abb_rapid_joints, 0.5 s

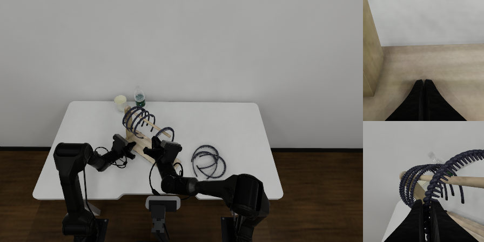R joints 72 98 -55 69 -52 -6, 303 42 258, 92 36 -18, 15 -73 -67, 7. L joints 2 124 -40 40 -56 -6, 413 184 21, 71 -54 -45, -61 -79 0, 0. Camera -104 -50 982, 57 -2 -82, -1 -100 2
T_ROB_R: MoveAbsJ [71.7,98.5,-54.8,68.6,-52.4,-6.1], vmax, fine, tool0;
T_ROB_R: g_MoveTo 7.0;
T_ROB_L: MoveAbsJ [1.6,124.0,-40.5,39.6,-56.1,-6.4], vmax, fine, tool0;
T_ROB_L: g_MoveTo 0.0;

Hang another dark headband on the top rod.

T_ROB_R: MoveAbsJ [66.7,113.6,-71.3,63.2,-48.0,-4.0], vmax, fine, tool0;
T_ROB_R: g_MoveTo 0.0;
T_ROB_L: MoveAbsJ [1.9,124.5,-40.0,39.8,-54.6,-6.9], vmax, fine, tool0;
